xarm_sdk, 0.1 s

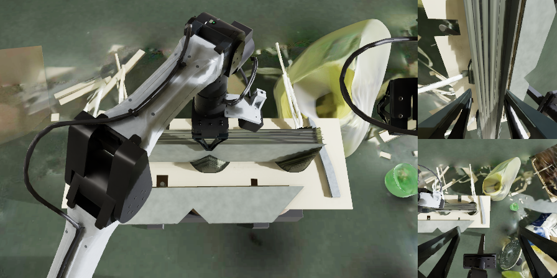R 282 -293 310, 48 -1 -88, 2 -100 2, 98. L 348 -7 82, -18 1 -98, -98 1 18, 54. Camera 53 2 712, 41 -1 -91, -1 -100 1
right.set_servo_cartesian([281.8, -292.7, 310.1, 178.6, -28.8, 1.8])
right.set_gripper_position(850)
left.set_servo_cartesian([348.3, -6.7, 81.9, 169.4, 0.4, -90.6])
left.set_gripper_position(467)

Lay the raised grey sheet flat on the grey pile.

right.set_servo_cartesian([281.9, -292.7, 310.1, 178.6, -28.8, 1.8])
left.set_servo_cartesian([343.4, -6.0, 111.6, 179.0, 0.8, -90.2])
left.set_gripper_position(469)
